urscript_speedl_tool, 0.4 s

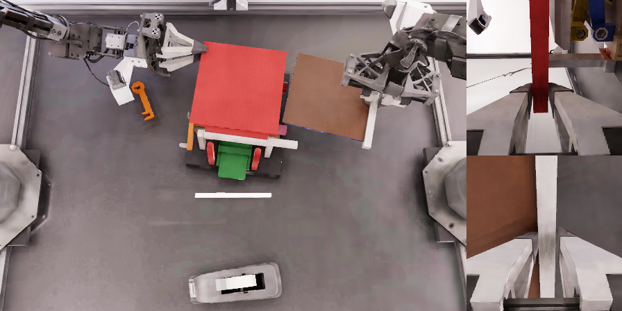R 265 684 313, -1 100 -1, 97 0 -24, 12. L -52 692 418, 99 0 -12, 0 100 0, 12. Camera 798, 1 96 30, 100 -1 0

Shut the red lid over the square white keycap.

speedl(in_tool([-0.003, -0.027, 0.001, 0.00, 0.00, 0.00]), a=5) # right
rq_move(255) # right
speedl(in_tool([0.000, 0.000, 0.000, 0.00, 0.00, 0.00]), a=5) # left
rq_move(255) # left
